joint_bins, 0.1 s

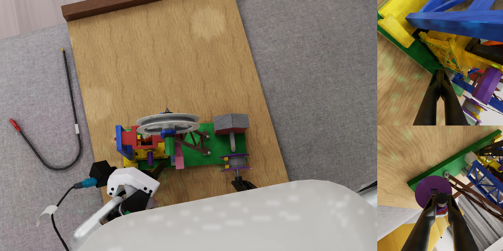R joints -57 -48 116 -34 -44 26 59, 184 -78 86, 68 37 -63, 9 81 58, 12. L joints -22 33 -59 -5 -129 29 -15, 244 51 40, 52 -48 -71, 53 -47 71, 0. Camera 163 17 781, 19 -4 -98, -20 -98 0

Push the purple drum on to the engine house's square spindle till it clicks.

128 128 128 128 128 128 128 0 128 128 128 129 128 127 128 0
